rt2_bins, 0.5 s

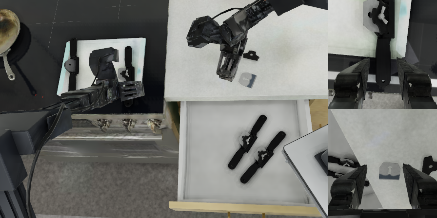R 349 -237 59, 2 1 -100, 69 -73 0, 56. L 444 64 30, 38 -22 -90, -37 -93 7, 40. Camera 2 3 850, 39 -2 -92, -42 -90 -16

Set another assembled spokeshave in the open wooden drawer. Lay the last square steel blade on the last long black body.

0 120 116 108 126 128 120 29 130 128 130 143 144 129 96
